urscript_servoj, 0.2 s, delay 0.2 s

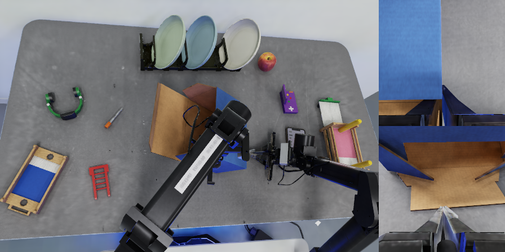R joints -4 117 51 3 -67 -62, 369 -167 15, 23 90 -37, 97 -25 1, 0. L joints -39 125 131 -94 3 57, 316 31 164, -3 -6 -100, -99 12 2, 3. Camera 145 206 860, 35 -18 -92, -5 -98 17
servoj([-0.0752, 2.0403, 0.8935, 0.0526, -1.1638, -1.0887]) # right
rq_move(255) # right
servoj([-0.6881, 2.1820, 2.2838, -1.6478, 0.0443, 1.0014]) # left
rq_move(248) # left

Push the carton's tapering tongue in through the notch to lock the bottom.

servoj([-0.0755, 2.0403, 0.8929, 0.0525, -1.1613, -1.0893]) # right
servoj([-0.6881, 2.1769, 2.2794, -1.6496, 0.0487, 1.0051]) # left
rq_move(255) # left
